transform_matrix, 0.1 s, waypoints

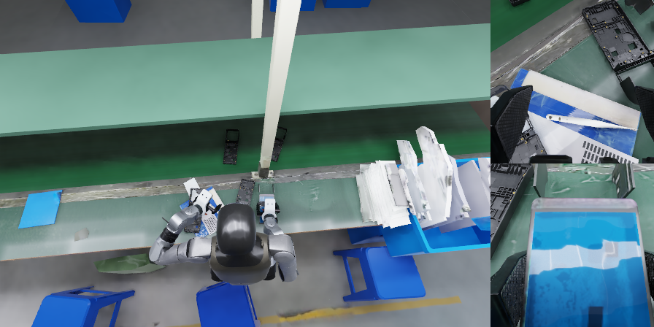R 247 -129 22, 83 -1 -56, -4 -100 -3, 77. L 238 124 126, 59 -48 -65, -62 -78 2, 80. Camera -107 -19 1131, 47 -1 -88, -3 -100 -1
right matrix: 0.562 -0.037 0.826 0.247 -0.048 -0.999 -0.012 -0.129 0.825 -0.033 -0.563 0.022; gripper: 0.077
left matrix: 0.518 -0.622 0.588 0.238 -0.390 -0.783 -0.485 0.124 0.761 0.022 -0.648 0.126; gripper: 0.080

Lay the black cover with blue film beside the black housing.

right matrix: 0.572 -0.043 0.819 0.245 -0.052 -0.999 -0.016 -0.129 0.819 -0.033 -0.574 0.021; gripper: 0.082
left matrix: 0.511 -0.620 0.596 0.238 -0.391 -0.785 -0.481 0.124 0.766 0.012 -0.643 0.126; gripper: 0.082
